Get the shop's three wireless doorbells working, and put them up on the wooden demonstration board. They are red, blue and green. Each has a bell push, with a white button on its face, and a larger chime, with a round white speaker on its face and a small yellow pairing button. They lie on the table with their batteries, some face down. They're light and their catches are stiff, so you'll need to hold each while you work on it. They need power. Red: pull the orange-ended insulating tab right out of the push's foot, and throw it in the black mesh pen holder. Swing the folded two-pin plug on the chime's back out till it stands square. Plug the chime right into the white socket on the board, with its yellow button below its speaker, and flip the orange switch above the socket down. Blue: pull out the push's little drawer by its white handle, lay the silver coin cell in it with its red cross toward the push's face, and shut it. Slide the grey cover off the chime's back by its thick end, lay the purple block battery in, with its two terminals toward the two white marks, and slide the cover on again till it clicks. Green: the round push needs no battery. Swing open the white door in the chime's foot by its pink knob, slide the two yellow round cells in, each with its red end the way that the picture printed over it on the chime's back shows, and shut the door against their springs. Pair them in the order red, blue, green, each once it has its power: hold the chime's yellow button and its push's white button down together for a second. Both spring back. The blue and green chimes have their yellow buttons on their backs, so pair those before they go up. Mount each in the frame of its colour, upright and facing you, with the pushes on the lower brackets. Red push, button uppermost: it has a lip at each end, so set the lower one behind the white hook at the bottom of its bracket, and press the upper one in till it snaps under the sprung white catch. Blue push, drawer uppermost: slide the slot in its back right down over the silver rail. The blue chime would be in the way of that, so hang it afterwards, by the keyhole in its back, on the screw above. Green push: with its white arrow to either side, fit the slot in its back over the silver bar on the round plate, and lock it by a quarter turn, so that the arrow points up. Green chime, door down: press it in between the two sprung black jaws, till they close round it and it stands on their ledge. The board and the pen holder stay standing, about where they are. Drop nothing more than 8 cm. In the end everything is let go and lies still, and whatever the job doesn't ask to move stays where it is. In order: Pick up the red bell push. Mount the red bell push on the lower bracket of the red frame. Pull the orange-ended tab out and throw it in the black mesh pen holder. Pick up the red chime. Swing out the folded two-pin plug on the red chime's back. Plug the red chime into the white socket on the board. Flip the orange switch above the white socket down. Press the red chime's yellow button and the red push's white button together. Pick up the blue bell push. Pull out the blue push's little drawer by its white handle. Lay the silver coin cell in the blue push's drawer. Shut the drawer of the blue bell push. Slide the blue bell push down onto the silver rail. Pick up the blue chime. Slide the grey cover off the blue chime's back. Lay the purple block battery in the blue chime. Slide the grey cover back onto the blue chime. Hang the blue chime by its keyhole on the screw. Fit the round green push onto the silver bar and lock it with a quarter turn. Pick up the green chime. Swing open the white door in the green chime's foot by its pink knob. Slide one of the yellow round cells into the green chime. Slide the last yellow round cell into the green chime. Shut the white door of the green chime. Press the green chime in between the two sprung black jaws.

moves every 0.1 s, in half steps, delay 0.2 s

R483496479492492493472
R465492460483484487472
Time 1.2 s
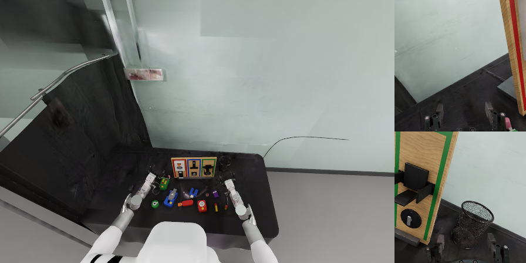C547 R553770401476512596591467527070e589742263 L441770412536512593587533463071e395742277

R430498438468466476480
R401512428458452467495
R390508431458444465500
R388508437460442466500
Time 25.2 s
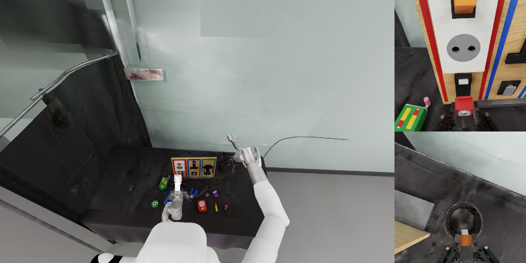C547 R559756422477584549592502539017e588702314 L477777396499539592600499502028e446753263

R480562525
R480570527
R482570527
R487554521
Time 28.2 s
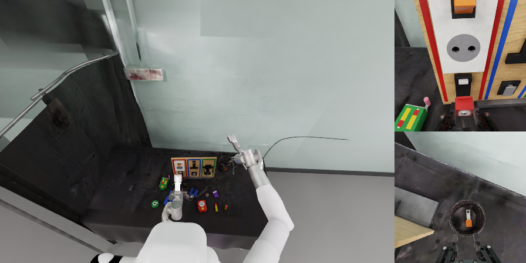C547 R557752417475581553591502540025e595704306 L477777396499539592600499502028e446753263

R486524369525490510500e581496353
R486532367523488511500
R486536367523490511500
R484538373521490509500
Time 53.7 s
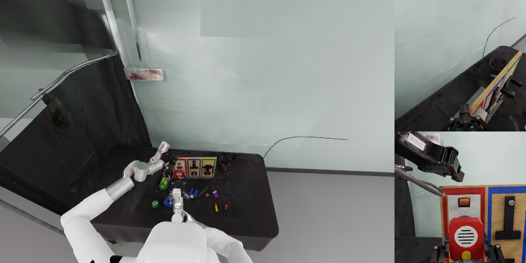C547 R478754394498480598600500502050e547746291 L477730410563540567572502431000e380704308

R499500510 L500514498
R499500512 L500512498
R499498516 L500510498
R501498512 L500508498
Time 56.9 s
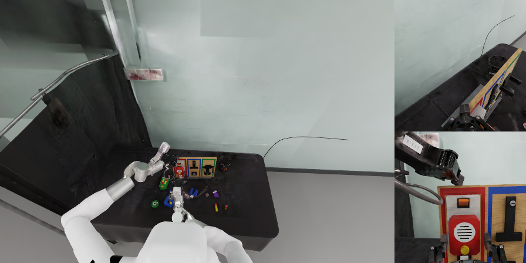C547 R478754394498480598600500502059e547746292 L477731409563542566572501430000e380704308

L494498442523476483500
Re497508486 L502530432534464474500
Re495508484 L514554431523474479500
L515544453509486485500
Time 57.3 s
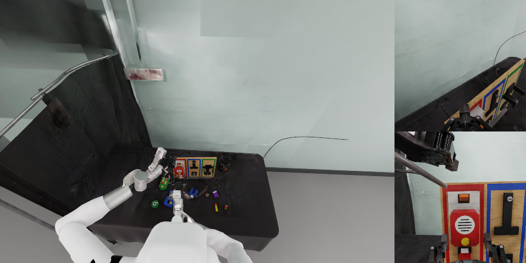C547 R478755391498480598600500502059e548747290 L474726403554525580582504443000e376706302

L507508486505492492500
L506496496
L502484502
L502484502
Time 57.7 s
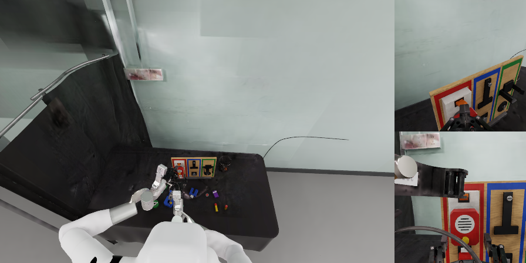C547 R478756391498480598600500502059e547748288 L476735395547516587588501452000e377713297

L502484504
L500486504
L500490502
L500494502
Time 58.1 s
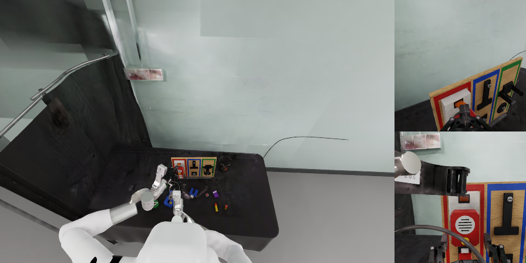C547 R478755391498480598600500502059e547748288 L476734395547516587588501452000e377713297

hold
hold
hold
hold
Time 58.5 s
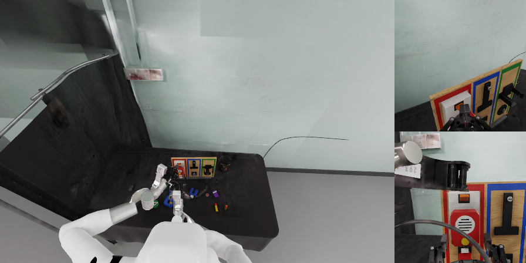C547 R478755391498480598600500502059e547748288 L476733395547515587588501452000e378713298

L509504519
L520506539
L516512529
L507518510
L500526500
L504532494
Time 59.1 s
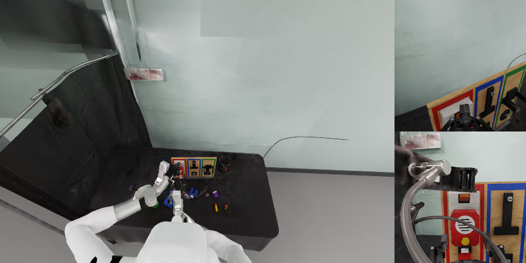C547 R478755391498480598600500502059e547748288 L478734400547514587588501452000e381715301

L502530492
L502532492
L502524494
L502516494
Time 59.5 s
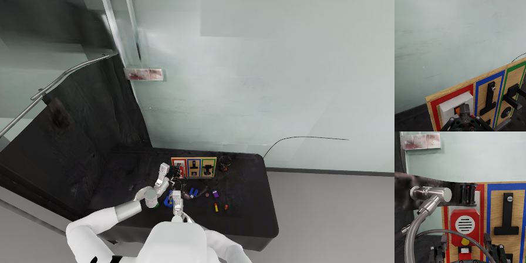C547 R478755391498480598600500502059e547748288 L478738400547514587588501453000e381716300

L497510488
L495506480
L495506484
L493504488
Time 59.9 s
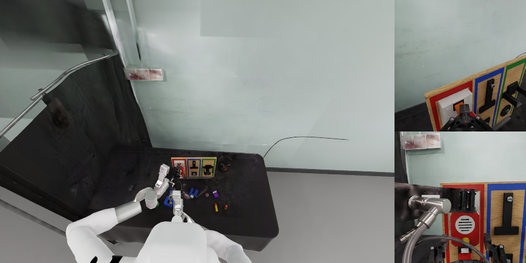C547 R478755391498480598600500502059e547748288 L478739399547514587588501452000e381717300

L491502487
L491500485
L493500484
L493500484
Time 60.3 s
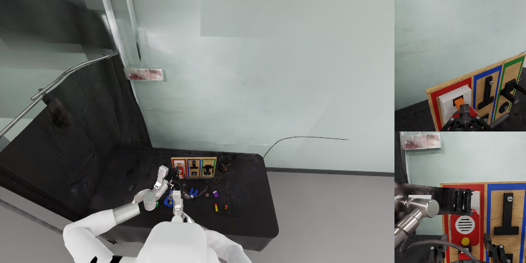C547 R478755391498480598600500502059e547748288 L477739396547514587588501452000e379716298

L493502486
L496504492
L498504496
L498504498
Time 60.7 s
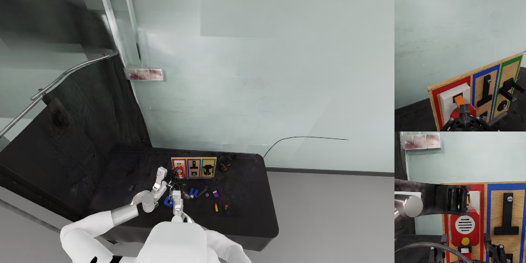C547 R478755391498480598600500502059e547748288 L476738394547514587588501452000e378715297

L498504498
L498504498
L498504498
L500504498
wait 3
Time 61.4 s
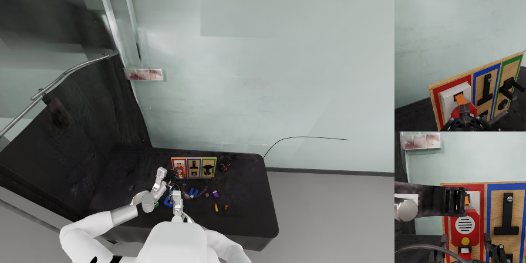C547 R478755391498480598600500502059e547748288 L476739394547515587588501452000e377715297

hold
R499510490492488506460 L499506484498496502500
R497520482487476513460 L496512470494492502500
R502552494473464524460 L506548470486486505500
R500578508462452530471 L513578479482480507500
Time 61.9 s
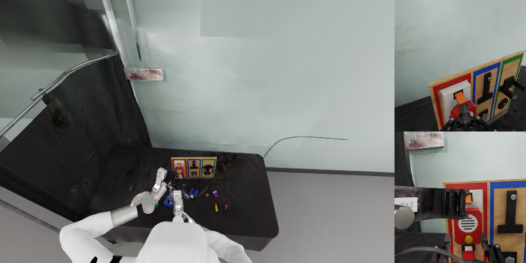C547 R477756390492483598600504509039e550748287 L475739392545516588589501454000e378716297

R506584526460454531483 L527592490482480505500
R508580538460458529500 L526588502484482505500
R507550542473472518500 L521560511490488505500
R515526541486488507500 L513534515494494502500
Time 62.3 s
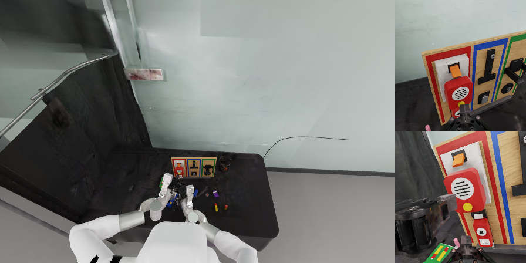C547 R474772391460505592588531536000e562747286 L477754389532527591594500467000e384722298

R503510524494496502500 L503512514
R505502512 L500502508
L500496504
L500498502
